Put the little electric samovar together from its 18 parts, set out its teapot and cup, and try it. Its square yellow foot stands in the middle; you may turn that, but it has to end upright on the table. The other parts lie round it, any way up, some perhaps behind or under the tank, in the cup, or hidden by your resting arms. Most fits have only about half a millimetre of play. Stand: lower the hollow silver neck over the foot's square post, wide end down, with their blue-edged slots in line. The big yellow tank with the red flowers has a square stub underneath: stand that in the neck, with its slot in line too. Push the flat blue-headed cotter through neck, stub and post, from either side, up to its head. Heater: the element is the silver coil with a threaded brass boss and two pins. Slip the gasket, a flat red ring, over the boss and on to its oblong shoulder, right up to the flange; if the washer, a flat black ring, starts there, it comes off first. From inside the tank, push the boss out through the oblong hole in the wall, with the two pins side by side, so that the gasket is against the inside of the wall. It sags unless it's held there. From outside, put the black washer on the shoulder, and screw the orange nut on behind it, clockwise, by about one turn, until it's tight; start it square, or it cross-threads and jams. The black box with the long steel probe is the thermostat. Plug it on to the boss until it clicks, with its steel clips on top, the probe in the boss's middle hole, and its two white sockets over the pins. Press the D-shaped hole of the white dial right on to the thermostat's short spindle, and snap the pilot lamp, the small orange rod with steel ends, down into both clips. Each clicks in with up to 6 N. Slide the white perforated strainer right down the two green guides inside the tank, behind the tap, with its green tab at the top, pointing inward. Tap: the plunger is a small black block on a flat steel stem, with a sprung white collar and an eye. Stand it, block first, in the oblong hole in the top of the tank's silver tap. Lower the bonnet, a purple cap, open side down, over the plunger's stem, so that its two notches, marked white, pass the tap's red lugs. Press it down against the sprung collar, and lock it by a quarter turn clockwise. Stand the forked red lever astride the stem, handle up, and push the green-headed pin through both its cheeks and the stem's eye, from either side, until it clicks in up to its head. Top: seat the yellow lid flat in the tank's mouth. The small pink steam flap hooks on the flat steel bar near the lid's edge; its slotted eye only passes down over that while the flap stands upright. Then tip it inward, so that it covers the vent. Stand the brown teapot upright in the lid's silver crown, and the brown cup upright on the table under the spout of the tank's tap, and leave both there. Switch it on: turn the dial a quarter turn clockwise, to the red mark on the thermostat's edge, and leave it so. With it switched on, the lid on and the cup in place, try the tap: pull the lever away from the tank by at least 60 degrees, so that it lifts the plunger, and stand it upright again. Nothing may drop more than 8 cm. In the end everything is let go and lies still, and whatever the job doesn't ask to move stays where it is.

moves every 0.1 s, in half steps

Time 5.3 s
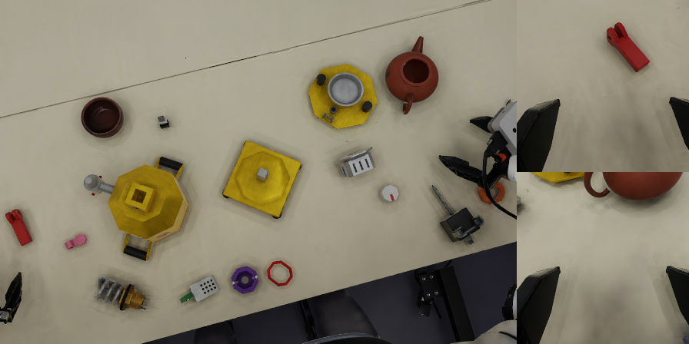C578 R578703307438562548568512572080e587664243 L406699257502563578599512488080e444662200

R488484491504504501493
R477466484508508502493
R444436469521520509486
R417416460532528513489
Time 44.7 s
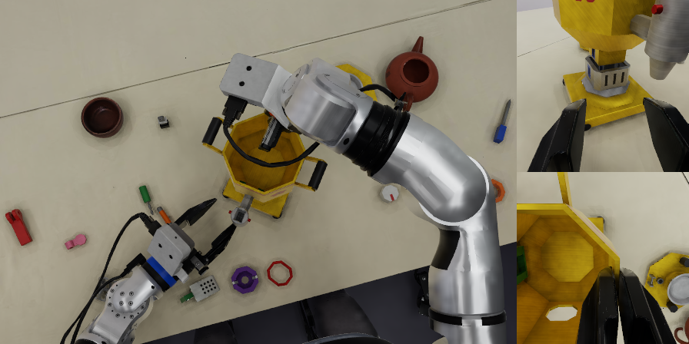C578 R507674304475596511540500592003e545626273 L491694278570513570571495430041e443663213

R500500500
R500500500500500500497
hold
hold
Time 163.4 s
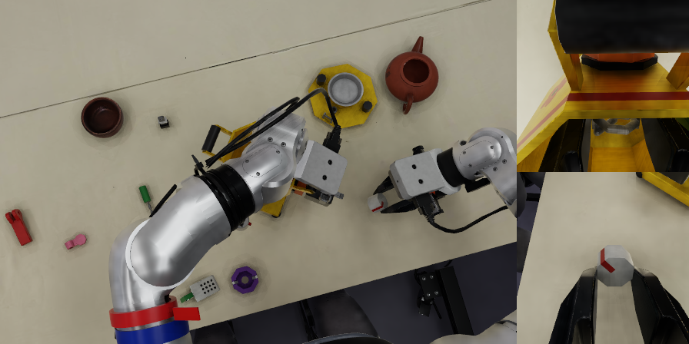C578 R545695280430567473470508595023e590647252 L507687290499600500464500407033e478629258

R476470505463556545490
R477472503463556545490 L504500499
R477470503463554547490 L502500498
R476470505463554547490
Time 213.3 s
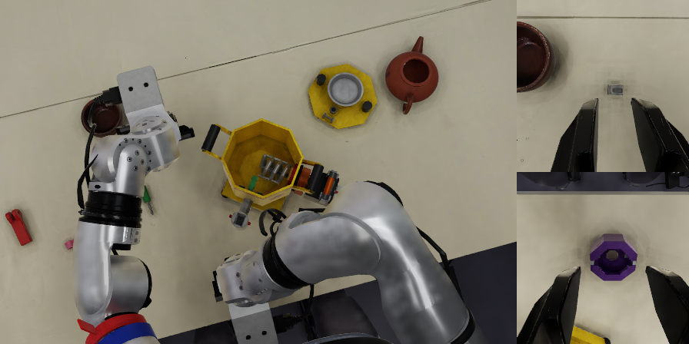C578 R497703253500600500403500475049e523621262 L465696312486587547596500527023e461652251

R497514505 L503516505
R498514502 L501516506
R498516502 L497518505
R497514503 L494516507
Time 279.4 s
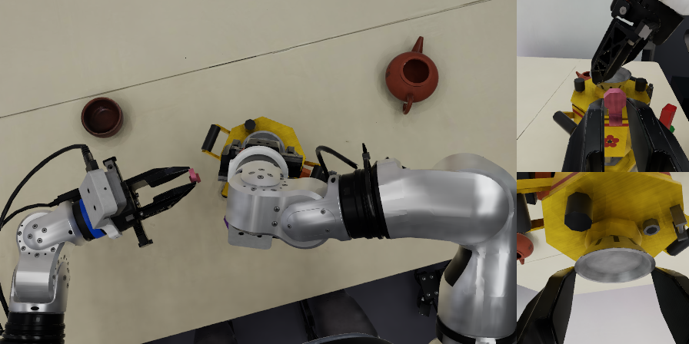C578 R503665293505586551401499512055e546614268 L482659283592502540540499408015e441657219

R500510502e494486492
R500512500
R502514500
R500508500
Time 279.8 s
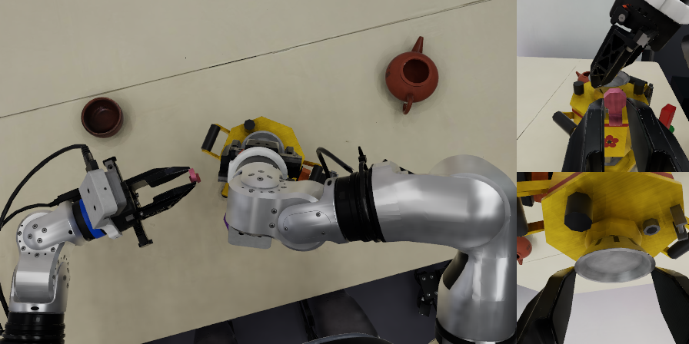C578 R503666293505586551401499512055e545613267 L482659283592502540540499408015e441657219

R500500500
hold
hold
hold
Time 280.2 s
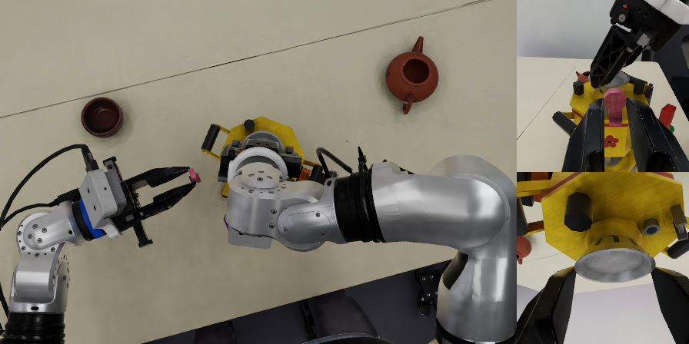C578 R503666293505586551401499512055e545612267 L482659283592502540540499408015e441657219

R500500500500500500514
R500500500500500500510
R500500500500500500508
hold
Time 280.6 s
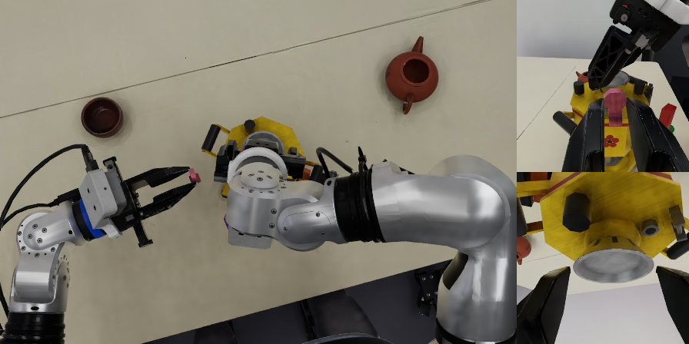C578 R503666293505586551401499512064e545612267 L482659283592502540540499408015e441657219

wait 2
R501492496 L509502504
R500484492 L521502509
R507474489501504504500 L538504515
R513470487502506509500 L547508519500502500490
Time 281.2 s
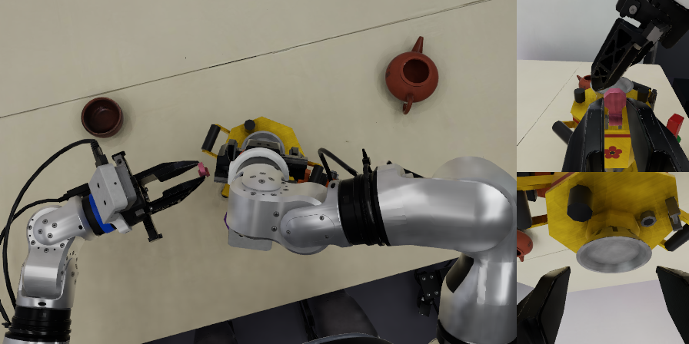C578 R504663293504585552401497513064e547611266 L486658285592500540540500408015e442657221

R544484512503518523494 L545510517
R570502534506526536494e586506499 L538510515
R592526556508534547485e607528498 L523510507
R600542564512536548487 L512508503
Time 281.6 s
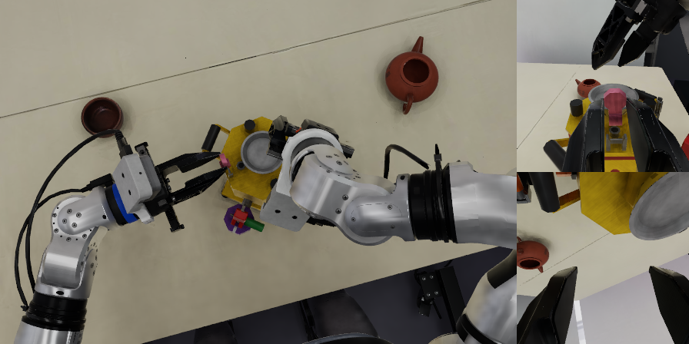C578 R518663300495584554409473532051e562613265 L492659287592500540540500408015e443659224

R601552568513536550482 L506506499
R598550572516534549487 L506504499
R595552571516534549482 L504504499
R592552572516532549487 L504504499
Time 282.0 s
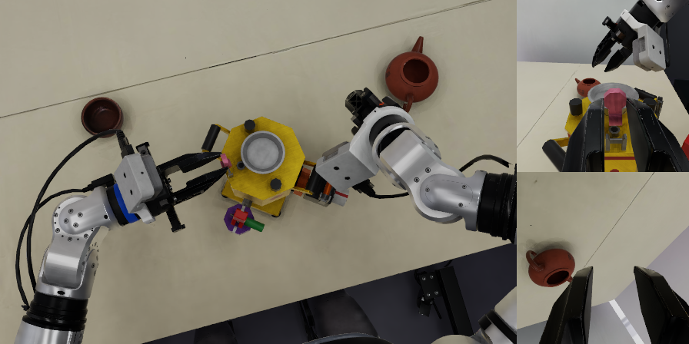C578 R535673311485578561430448549030e578622262 L492659287592500540540500408015e443659224

R592554572515534551487 L502504498
R590556572513534552493
R584554571513532550500
R582554570514532548500
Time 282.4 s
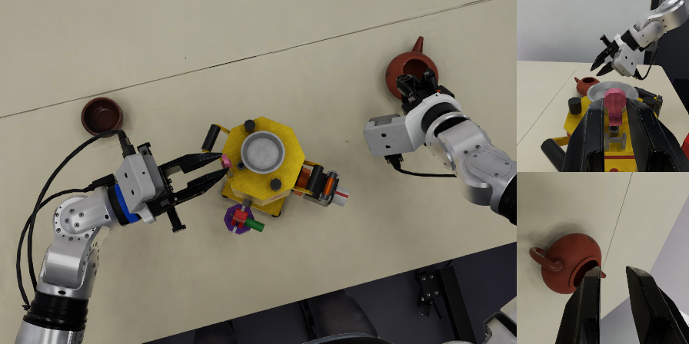C578 R555687324479567571463427558019e584631259 L492660287592501539539500408015e444659224

R563542557511526540500
R543528545511520531500e496546507
R523508526508510518500e500528502
R507496514506504510500
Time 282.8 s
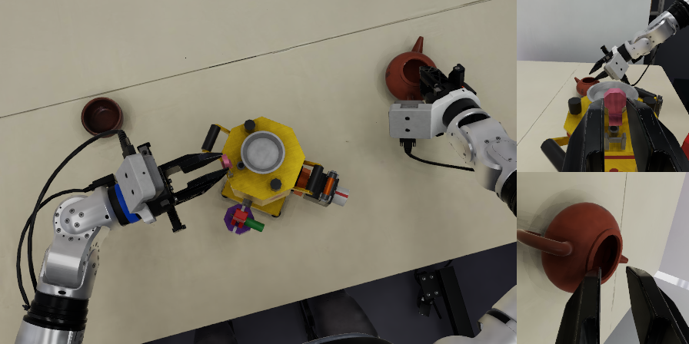C578 R564693330478560576481420557019e583638260 L492660287592501539539500408015e444659224

R496488507503500505500
R495494503
R496496501
hold
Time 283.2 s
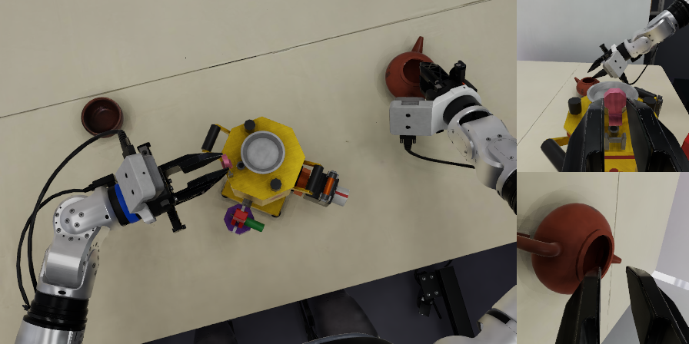C578 R563692331477559577482420557019e583638260 L492660287592501539539500408015e444659224

hold
hold
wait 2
L502504498505500503490
L503508497509500506490
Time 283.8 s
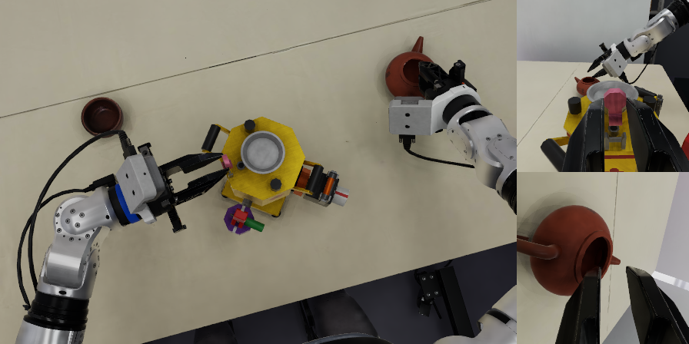C578 R563692331477559577482420557019e583638260 L492660287592501539539502408015e444660224

L503512497507500506490
L500516498
L500512500
L498508502
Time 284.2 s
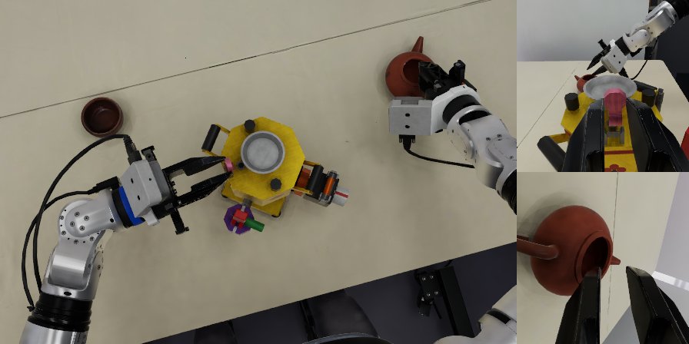C578 R563692331477559577482420557019e583638260 L493662287592502539539505408015e444660223

L498504502
L498504502
hold
hold
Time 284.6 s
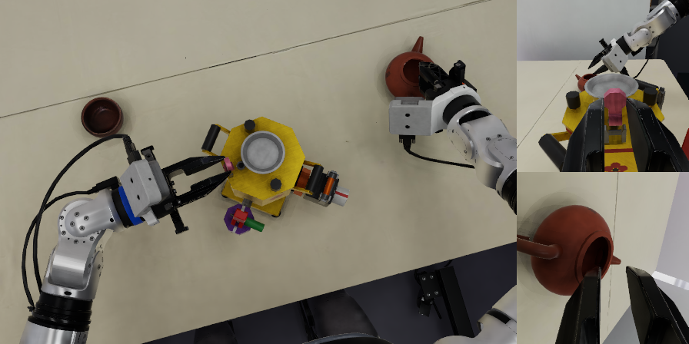C578 R563692331477559577482420557019e583638260 L493662287592502539539505408015e444661223

L498504500
L498506500
L500508500
L500508500
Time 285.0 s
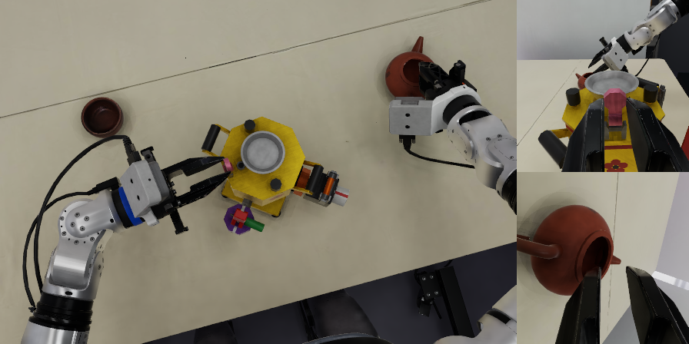C578 R563692331477559577482420557019e583638260 L492663287592502540540505408015e444661223

L500510500
L500510500
L500510500
L498512500
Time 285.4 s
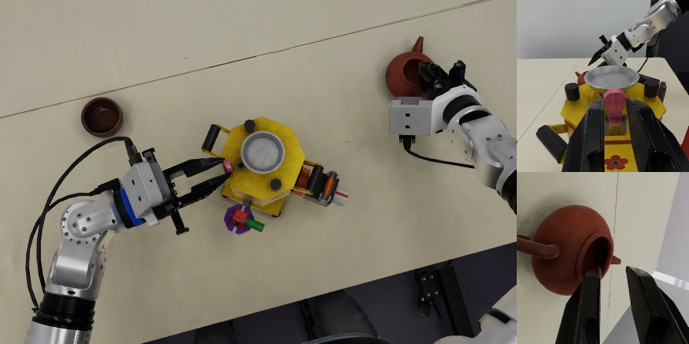C578 R563692331477559577482420557019e583638260 L492665287592502540540505408015e445662223

L498512500
L500512500
L500508500
L500504500
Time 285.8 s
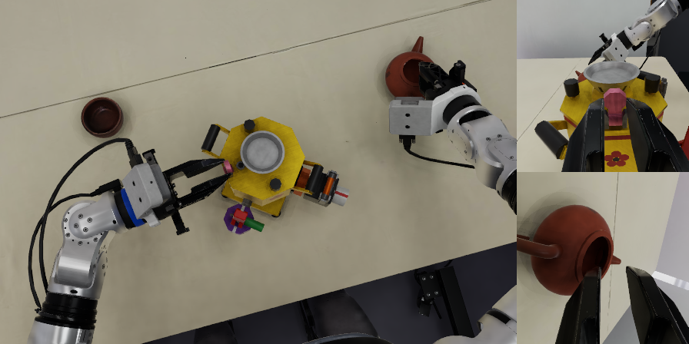C578 R563692331477559577482420557019e583638260 L492666287592501540540505408015e445662223

L500504500
hold
L500504500
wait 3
R498506508 L504502501493500513490
R496512516 L506504501487500528490
R494518527 L508504500483500539490
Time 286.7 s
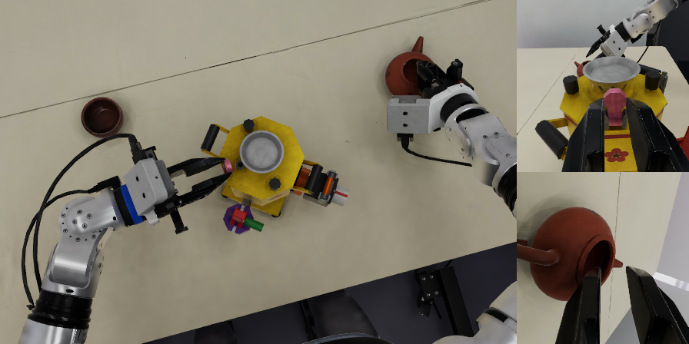C578 R562694332476560577482420557019e582640262 L493666287591513539539505408015e444659224

R493520531502502500500 L506504499483498537490
R498512526 L504504499488498526490
R501512521 L504504499488498524490
R498512518 L504504501488500526490
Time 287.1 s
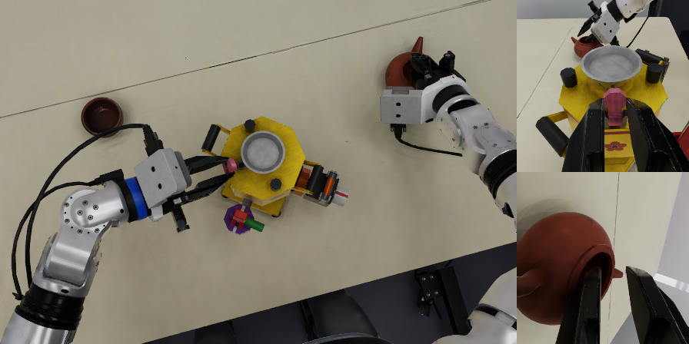C578 R561696337477558578483419556018e578644264 L494666287587532538538505408015e442653226

R498512518 L502506500488500526490
R499514512 L502506500487498530490
R500514510 L502506500484498535490
R501512504 L502508500482498541490
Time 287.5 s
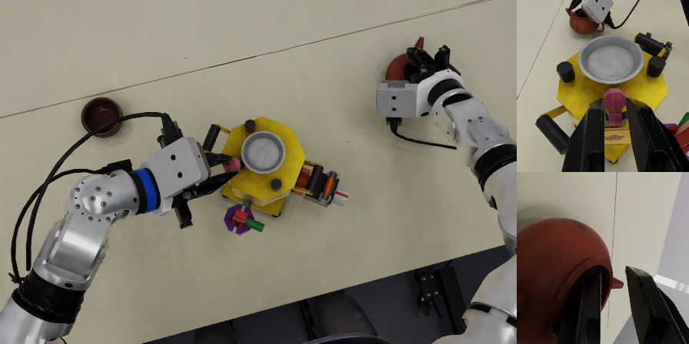C578 R560698339477558578483419556018e576646266 L495666287579551534537505407015e442647231

R502508502 L500508502482498541490
L500510502482496541490
L498510502481496539490
L498510502480496541490
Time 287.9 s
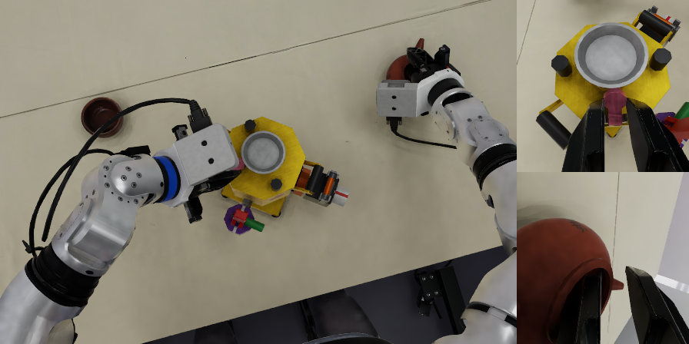C578 R561698340477558578483419556018e575647266 L495667288563572528536505407015e446640239

L498510502480496541490
R500502498498500500481 L496508501488496526490
R500502498498500500481 L496506501493498511490
R500498500500500500493 L498502502
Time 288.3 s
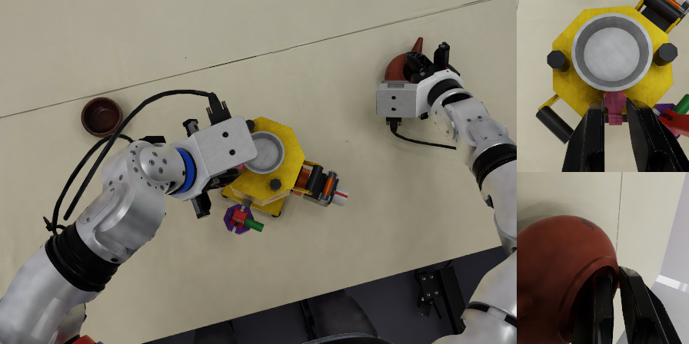C578 R561699339477559577483419557007e575647266 L495668288552582524536505407015e449635243

R500498500500500500493 L498502500
R500498500500500500493
hold
hold
